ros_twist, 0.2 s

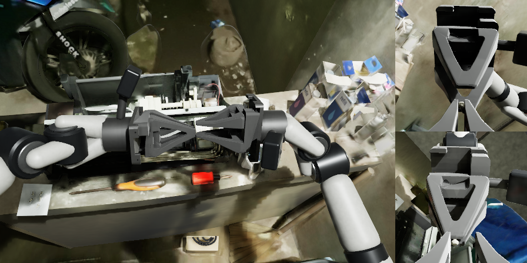R 440 -20 281, 0 100 -1, 64 0 77, 18. L 438 4 274, 0 -100 0, -76 0 65, 4. Camera 212 35 713, 46 -9 -88, -7 -100 7

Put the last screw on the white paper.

right_twist: {linear: {x: -0.002, y: 0.003, z: -0.002}, angular: {x: 0.00, y: 0.00, z: 0.00}}
right_gripper: {position: 0.018}
left_twist: {linear: {x: -0.012, y: 0.079, z: -0.022}, angular: {x: 0.09, y: -0.09, z: 0.10}}
left_gripper: {position: 0.000}
